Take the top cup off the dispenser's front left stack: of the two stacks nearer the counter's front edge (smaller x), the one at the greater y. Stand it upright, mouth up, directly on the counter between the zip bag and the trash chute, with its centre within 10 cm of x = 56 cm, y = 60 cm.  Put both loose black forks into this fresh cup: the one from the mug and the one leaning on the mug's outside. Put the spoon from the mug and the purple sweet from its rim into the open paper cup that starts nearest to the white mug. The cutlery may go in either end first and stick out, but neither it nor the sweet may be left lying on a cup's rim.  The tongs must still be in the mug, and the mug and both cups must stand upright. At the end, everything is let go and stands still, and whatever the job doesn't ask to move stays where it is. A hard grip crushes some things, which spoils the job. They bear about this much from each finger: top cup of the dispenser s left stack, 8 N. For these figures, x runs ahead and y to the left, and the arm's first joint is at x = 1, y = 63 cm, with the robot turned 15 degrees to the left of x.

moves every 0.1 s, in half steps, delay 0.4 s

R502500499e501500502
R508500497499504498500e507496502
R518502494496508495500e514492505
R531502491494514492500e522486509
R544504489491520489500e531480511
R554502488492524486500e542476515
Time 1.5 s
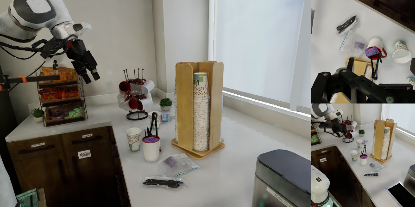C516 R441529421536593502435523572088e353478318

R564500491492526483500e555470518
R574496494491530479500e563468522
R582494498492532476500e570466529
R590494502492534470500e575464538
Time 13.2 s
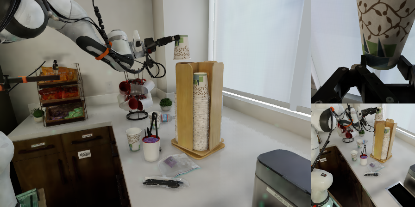C516 R530486479598479505495500600054e409476374

R440500445450512511500
R415496422433516514500
R398492404424518516500
R407506395420516514500
R422522389417514514500
R450548389415512510500
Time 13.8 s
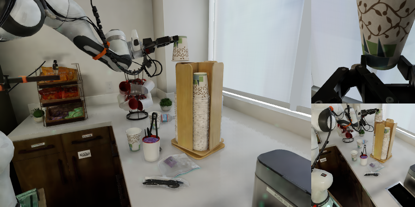C516 R528488476598483504498515599054e407474370

R470566392415508510500
R485580398415506510500
R496584400414504513500
R500584402415502515500
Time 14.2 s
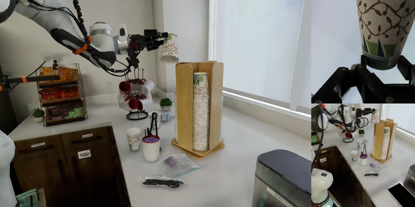C516 R516488464600493503501553585054e400469357

R501580403417502516500
R501578406417500516500
R499578407417500516500
R500578409417500516500
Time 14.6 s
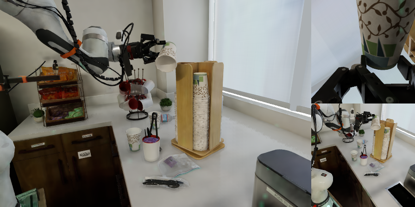C516 R514500451600500501499585553054e396467348

R500578409415500515500
R500578409418500515500
R502578410418500515500
R503580409421500515500
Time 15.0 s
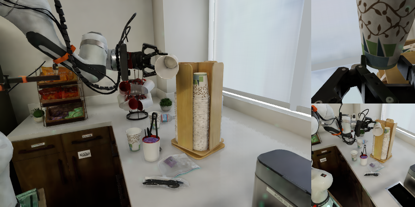C516 R514513438600508499492599511054e393466342

R503584409424498516500
R505590408429496517500
R505594408432492517500
R506600410438488518500
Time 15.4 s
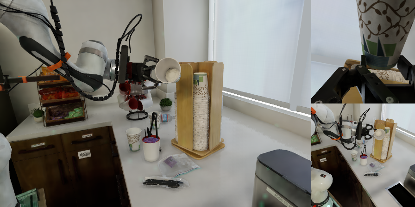C516 R514526425599515494484593467054e392466339

R506604410442486517500
R508610408445486517500
R509614410448484517500
R511618413449484519500
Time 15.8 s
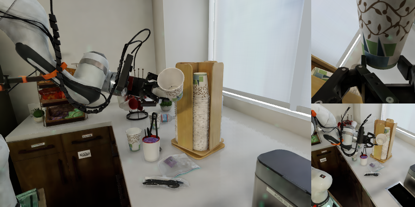C516 R514540414597521488477575438054e392466338

R515622415449484519500
R516624417449486519500
R518626418449486519500
R518630425453486518500
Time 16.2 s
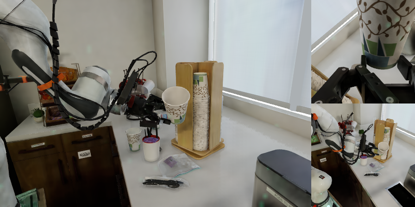C516 R514560398595528488475547415054e394466338

R519634433458486515500
R521642451469490512500
R522648466478492507500
R526654485488496501500
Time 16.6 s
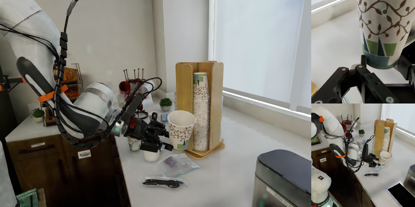C516 R514577386593535486477523405054e398466341

R533656497496498495500
R535636509500498493500
R533616517503498490500
R533572520503496490500
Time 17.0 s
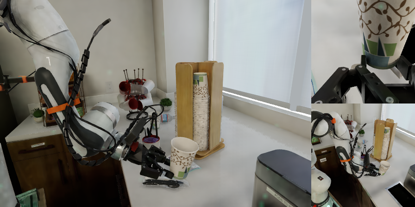C516 R512600376589542484482501402054e411470354

R533536520504496489500
R532508518505496491500
R529492515507496490500
R527488515507496490500
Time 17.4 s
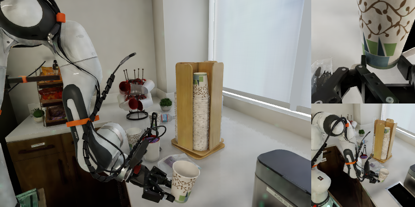C516 R512619373588543482481497402054e423479368

R523488513507496490500
R519492508504498492500
R512496503504500495500
R507500502
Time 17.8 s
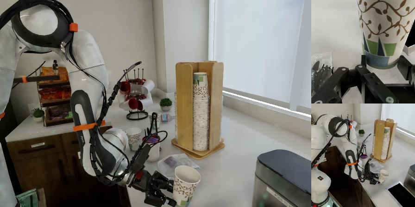C516 R514624375589542482482497402054e427483373

hold
hold
hold
hold
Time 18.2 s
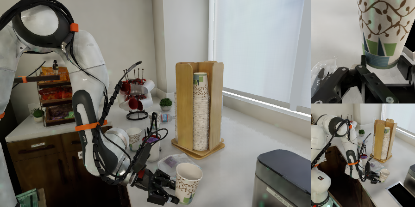C516 R516623376590540484482500402054e427483373

hold
hold
R499514498
R499530498
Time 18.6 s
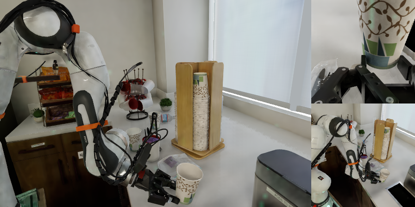C516 R517623376591539484483501402054e428484374

R499538498
R501542502
R501538504
R500532507
R500520507500498500517
R500512507500498500517
R499506506500498500514
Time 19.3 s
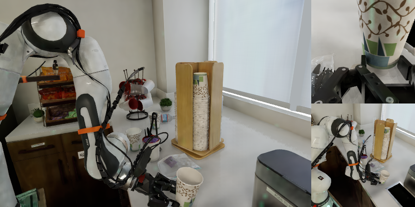C516 R516627375590539483482500402054e430487377

R498504507500500500505
R496504505
R496504505
R497504502
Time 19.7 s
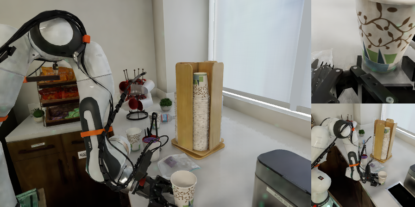C516 R517630375591539484482500402068e431489379

hold
hold
hold
R502500496
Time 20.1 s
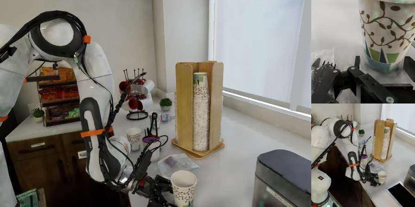C516 R517630376591539484483500401071e431489379

R502500496
R501500494
hold
hold
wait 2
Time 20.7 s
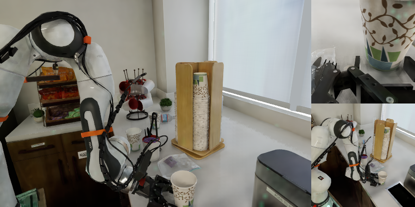C516 R517631376591539484483500401071e432490379

hold
R474482505
R449466509
R430448514501500502511
R418430518502502503511
R430412524513516510508
